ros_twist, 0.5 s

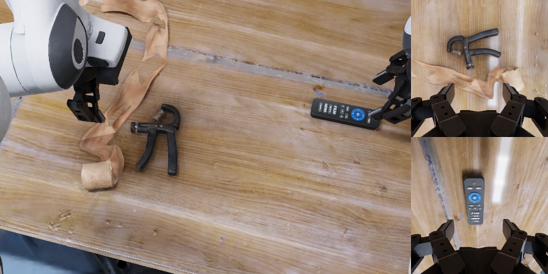R 689 -213 113, -1 45 -89, -100 0 2, 70. L 541 268 170, 0 -17 -99, -100 0 0, 70. Camera 117 -14 1043, 41 10 -91, 23 -97 0

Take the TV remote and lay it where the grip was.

right_twist: {linear: {x: 0.000, y: -0.001, z: 0.000}, angular: {x: 0.00, y: 0.00, z: 0.00}}
right_gripper: {position: 0.070}
left_twist: {linear: {x: 0.000, y: 0.000, z: 0.000}, angular: {x: 0.00, y: 0.00, z: 0.00}}
left_gripper: {position: 0.070}
